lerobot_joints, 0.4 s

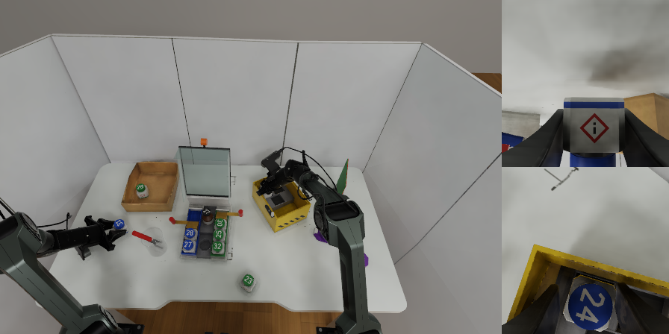R joints 14 133 -102 24 38 -45, 523 -114 84, 35 37 -86, 69 -72 -3, 42. L joints 47 125 -54 -74 51 -29, 350 419 41, 57 -50 -66, 67 74 2, 40. Camera -103 -45 923, 65 -1 -76, 1 -100 2
{"right_j1.pos": 13.6, "right_j2.pos": 132.7, "right_j3.pos": -101.8, "right_j4.pos": 24.2, "right_j5.pos": 38.4, "right_j6.pos": -45.3, "right_grip.pos": 42, "left_j1.pos": 46.8, "left_j2.pos": 125.2, "left_j3.pos": -54.2, "left_j4.pos": -73.6, "left_j5.pos": 51.2, "left_j6.pos": -29.4, "left_grip.pos": 40}

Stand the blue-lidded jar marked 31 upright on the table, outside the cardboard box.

{"right_j1.pos": 14.7, "right_j2.pos": 126.7, "right_j3.pos": -99.5, "right_j4.pos": 20.4, "right_j5.pos": 40.3, "right_j6.pos": -38.5, "right_grip.pos": 42, "left_j1.pos": 46.7, "left_j2.pos": 126.7, "left_j3.pos": -53.9, "left_j4.pos": -74.2, "left_j5.pos": 51.2, "left_j6.pos": -28.0, "left_grip.pos": 0}
